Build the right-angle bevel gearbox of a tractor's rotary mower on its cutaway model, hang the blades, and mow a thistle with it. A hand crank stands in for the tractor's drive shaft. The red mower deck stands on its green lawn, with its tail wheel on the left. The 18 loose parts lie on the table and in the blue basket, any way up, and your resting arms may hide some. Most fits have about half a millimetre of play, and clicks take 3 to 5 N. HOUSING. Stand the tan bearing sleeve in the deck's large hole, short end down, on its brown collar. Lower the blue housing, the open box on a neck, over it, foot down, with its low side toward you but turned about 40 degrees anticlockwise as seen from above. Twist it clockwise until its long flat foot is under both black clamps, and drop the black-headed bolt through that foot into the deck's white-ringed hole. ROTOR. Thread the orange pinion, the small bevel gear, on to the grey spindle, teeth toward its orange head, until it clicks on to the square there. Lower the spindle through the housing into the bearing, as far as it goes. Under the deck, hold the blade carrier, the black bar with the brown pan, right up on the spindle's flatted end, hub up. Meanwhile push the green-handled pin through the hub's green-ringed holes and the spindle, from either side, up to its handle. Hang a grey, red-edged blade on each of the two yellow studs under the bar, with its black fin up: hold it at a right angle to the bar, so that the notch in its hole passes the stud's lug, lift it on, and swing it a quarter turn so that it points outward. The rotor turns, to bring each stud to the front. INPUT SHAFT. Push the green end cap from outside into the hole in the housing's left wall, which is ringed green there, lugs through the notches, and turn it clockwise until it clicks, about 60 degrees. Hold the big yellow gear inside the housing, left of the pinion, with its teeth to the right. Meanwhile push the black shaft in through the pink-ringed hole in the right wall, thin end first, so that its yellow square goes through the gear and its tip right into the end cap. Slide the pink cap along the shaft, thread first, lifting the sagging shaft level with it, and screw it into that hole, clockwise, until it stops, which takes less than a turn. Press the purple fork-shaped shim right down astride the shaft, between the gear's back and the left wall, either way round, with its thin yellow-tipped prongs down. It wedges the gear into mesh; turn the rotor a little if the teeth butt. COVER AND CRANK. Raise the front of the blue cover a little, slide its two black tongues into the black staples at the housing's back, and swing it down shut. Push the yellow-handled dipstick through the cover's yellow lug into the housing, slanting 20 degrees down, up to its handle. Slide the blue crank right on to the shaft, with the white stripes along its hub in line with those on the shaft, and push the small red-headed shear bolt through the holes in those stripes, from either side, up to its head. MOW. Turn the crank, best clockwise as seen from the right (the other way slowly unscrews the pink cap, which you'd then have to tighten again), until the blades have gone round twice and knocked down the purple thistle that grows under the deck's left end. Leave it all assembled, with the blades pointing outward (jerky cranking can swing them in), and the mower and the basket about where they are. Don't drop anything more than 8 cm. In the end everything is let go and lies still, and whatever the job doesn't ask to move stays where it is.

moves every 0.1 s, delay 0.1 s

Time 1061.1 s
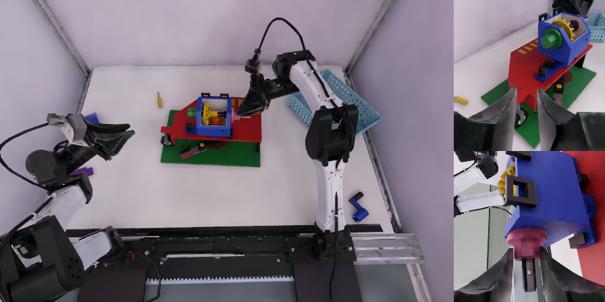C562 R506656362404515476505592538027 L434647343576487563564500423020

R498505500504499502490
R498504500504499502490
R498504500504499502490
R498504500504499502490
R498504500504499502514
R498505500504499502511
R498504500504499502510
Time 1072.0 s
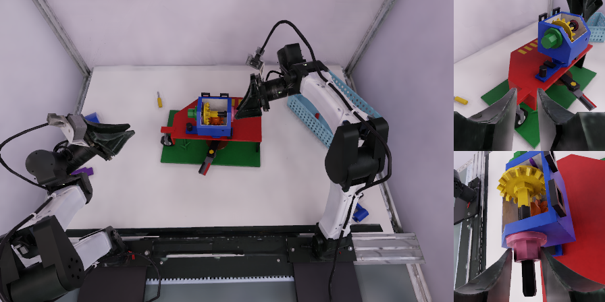C562 R506655362405528487505555583030 L434647343576487563564500423020

R499500500470500503490
R499501500469500503490
R498501499468500503490
R498501499466500504490
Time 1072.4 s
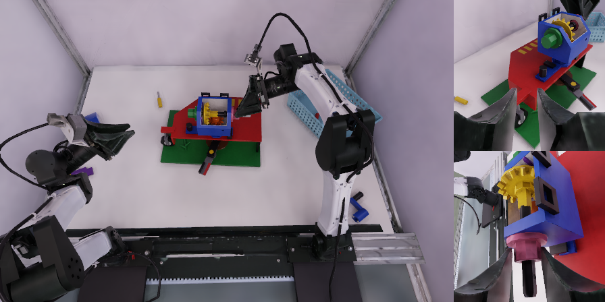C562 R505656362405524480504574567030 L434647343576487563564500423020

R498502498466500504490
R499501498474500503490
R499501497483500503490
R500500497491501502490
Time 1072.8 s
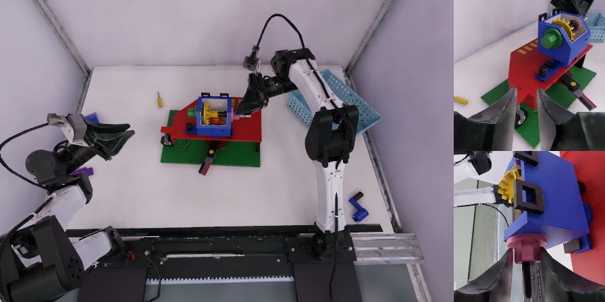C562 R505656363405517475503588548028 L434647343576487563564500423020

R500500497493501501490
R499501497493501501490
R499501497493501501490
R500501497493501501490
R500501498493501501490
R500501498494501501490
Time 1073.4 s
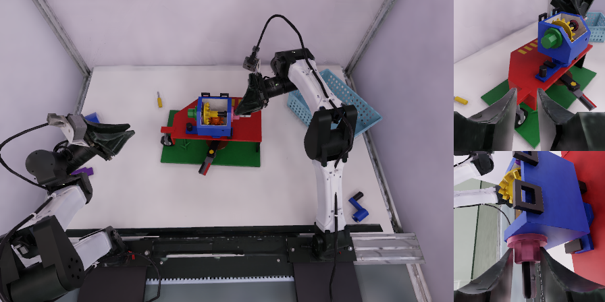C562 R505656363405516475503588547028 L434647343576487563564500423020

R500501497494501501490
R499500499497500501490
R499499500500499500490
R500499500500500500514
R500499501500500500511
R500499501500500501510
R500498498
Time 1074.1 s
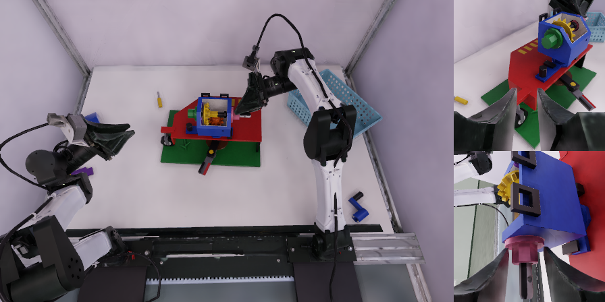C562 R505656364405517475502586550038 L434647343576487563564500423020

R501497496496500500500
R501498495495500500500
R499500493501500498500
R497502491508499496500
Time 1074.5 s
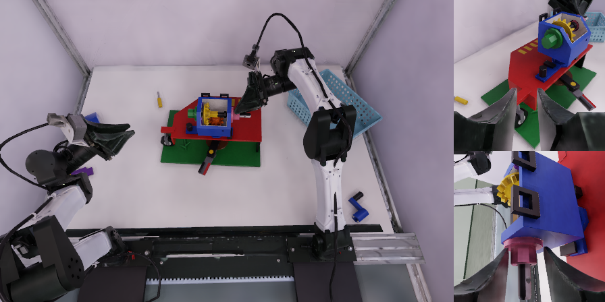C562 R505656364405517475502586551038 L434647343576487563564500423020

R496501491516499496500
R496498493526499495500
R496497496531499495500
R497496499533499496500
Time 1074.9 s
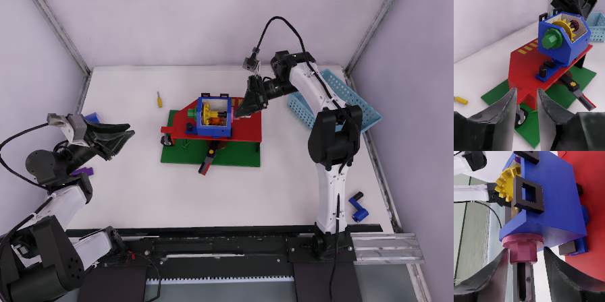C562 R505657361405520477502579561038 L434647343576487563564500423020

R498495501533500497500
R499496502533500497500
R499496501533500497500
R498493502534500498500
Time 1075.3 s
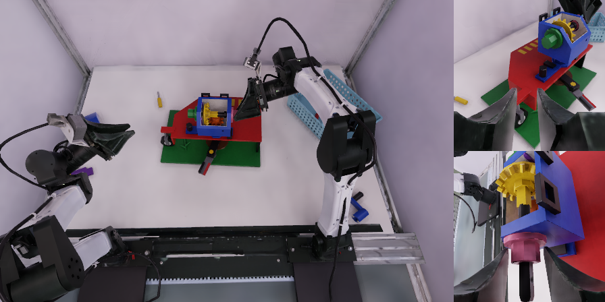C562 R505657361405526483502561579038 L434647343576487563564500423020

R499493501533500498500
R499493502533501498500
R499492502534501498500
R499493502534501498500
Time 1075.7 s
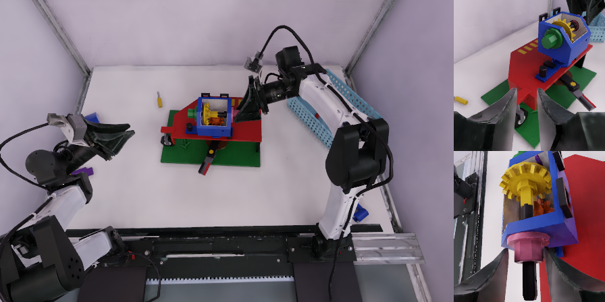C562 R505656360405530489502539592038 L434647343576487563564500423020

R499493503534501498500
R499493504534501498500
R499494504534501498500
R499494503534501498500
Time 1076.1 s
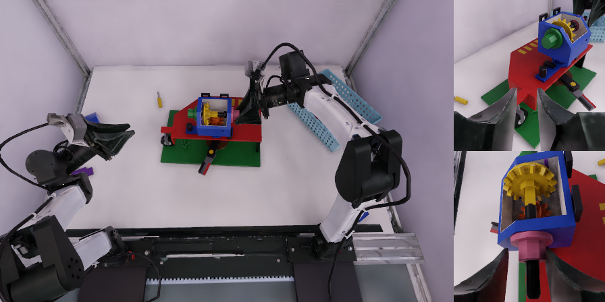C562 R505656359405531497501514599038 L434647343576487563564500423020

R499494503535502498500
R498493502535502498500
R498492502535502499500
R498492502534501499500
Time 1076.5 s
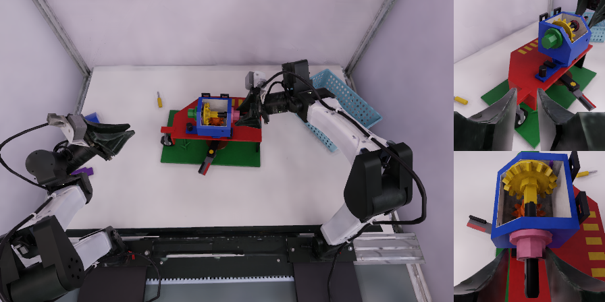C562 R505657359406532506502486599038 L434647343576487563564500423020

R498491502533501499500
R498490501532501499500
R497490501524501500500
R497490501517501500500
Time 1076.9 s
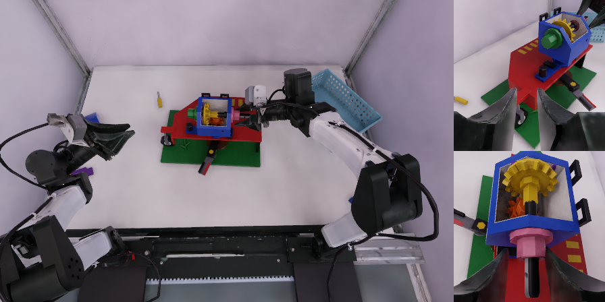C562 R506657359406530514501461592038 L434647343576487563564500423020

R497490501511501501500
R499493501508502500500
R500495500506502500500
R500495499505502500500
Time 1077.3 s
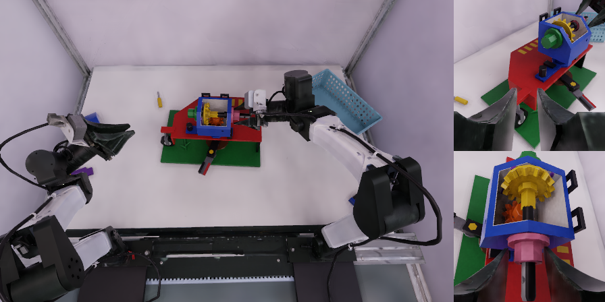C562 R505656359405529515501456590038 L434647343576487563564500423020

R500495499504502500500
R501496501503502500500
R501499502
R501502502
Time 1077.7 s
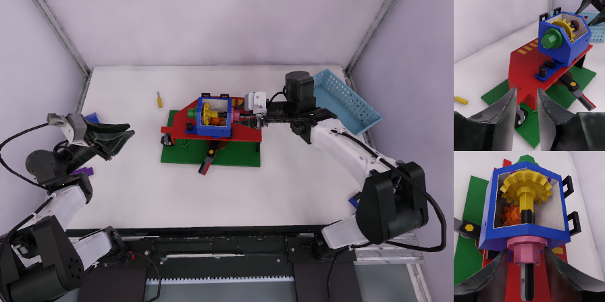C562 R505654359405527517502451587038 L434647343576487563564500423020

R500503500
R500503500
R500502499
hold
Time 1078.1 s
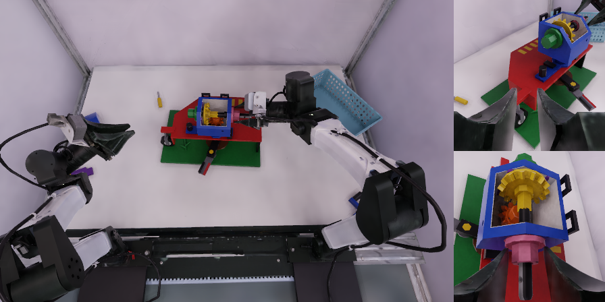C562 R505654359406528518502451587038 L434647343576487563564500423020

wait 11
R500502500499500500462
R500501500499500500462
R500501500500500500473
R500501500500500500473
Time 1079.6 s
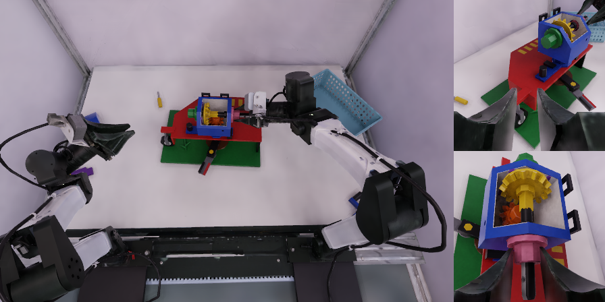C562 R505654359406528518502452588028 L434647343576487563564500423020

R500501500500500500473
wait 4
R500498503492500501490
R501495505485500503490
R501494506477500503490
R501494506471500503490
R500500500500500500490
R500500500500500500490
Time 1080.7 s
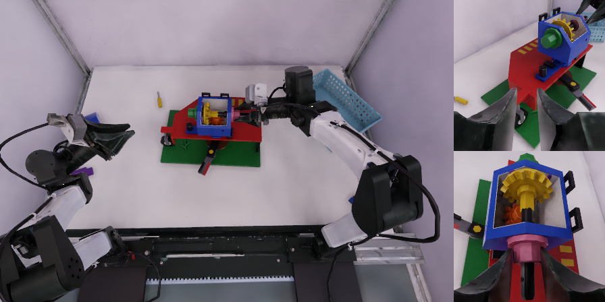C562 R505655360405529511501467594029 L434647343576487563564500423020

R501500501504501500490
R501500503
R501500503
R501499503
R501500503
R501500503
R501499503501500499514
R501500503501500499511
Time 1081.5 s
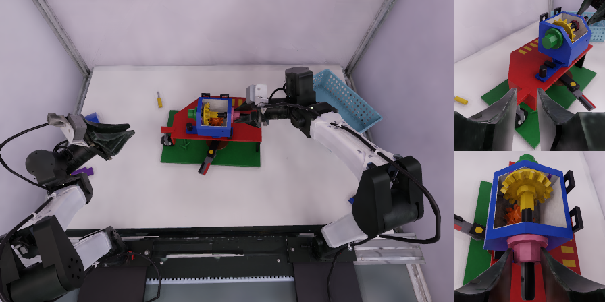C562 R505655359405528512501463593029 L434647343576487563564500423020

R501500503500500499510
R501497503
R500493504
R500492504504501500500
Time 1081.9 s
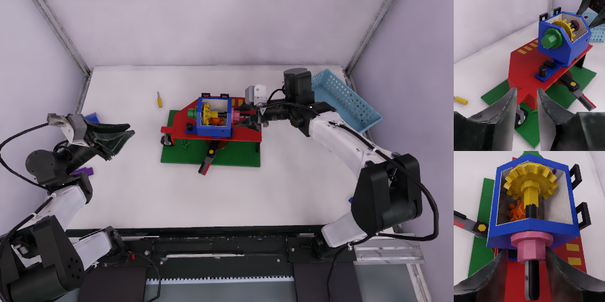C562 R505656359405530511500466594039 L434647343576487563564500423020

R504492502503500501500
R507494500
R509492499503500501500
R507492497
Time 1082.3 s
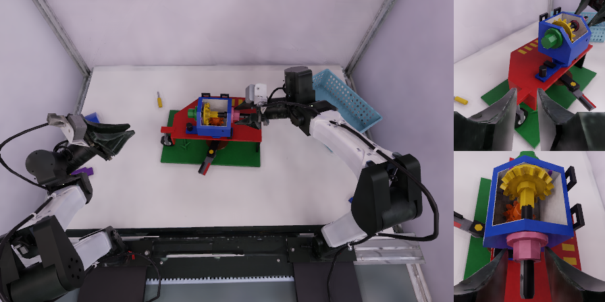C562 R506656360405530513501464593039 L434647343576487563564500423020

R507492496
R507492494
R509492494501498501500
R508491493
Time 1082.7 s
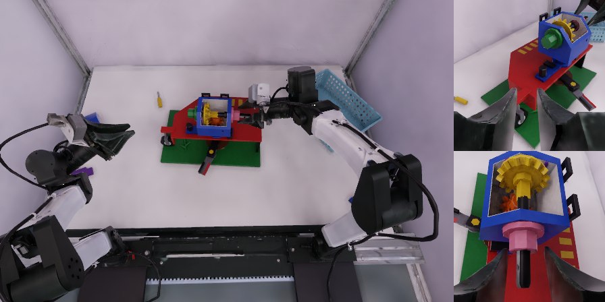C562 R509657361406531514502464593039 L434647343576487563564500423020

R504490491501497502500
R501488492501497503500
R499488492501497503500
R499488492502497503500
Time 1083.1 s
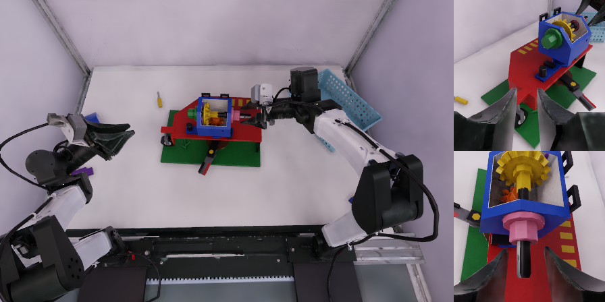C562 R510657361406532514502465594039 L434647343576487563564500423020

R499488493502498503500
R499488494502498503500
R500492496
R500498498
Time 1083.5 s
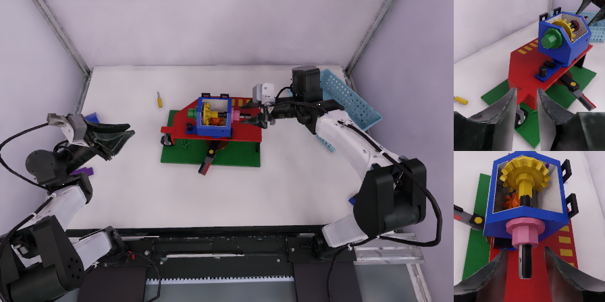C562 R510653359405529512501462593039 L434647343576487563564500423020

R500503500
R500504501
R500504501
R500504501
R500504501
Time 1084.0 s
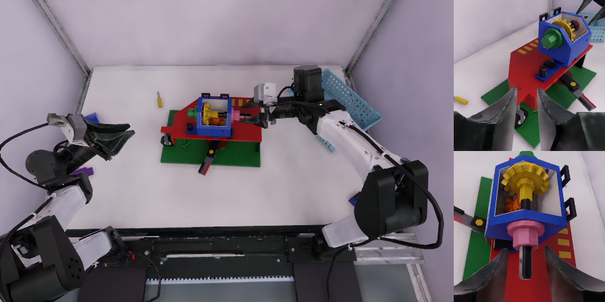C562 R510653359405528512500462593039 L434647343576487563564500423020

R500504501
R500505500
R500505500
R500505500
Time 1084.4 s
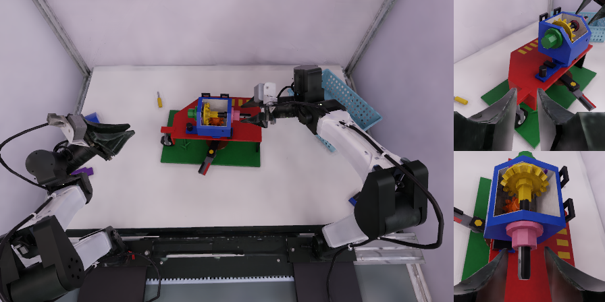C562 R510652359405528512501462592039 L434647343576487563564500423020

R500505500
R500505500
R500505500
R500504500
R500503500
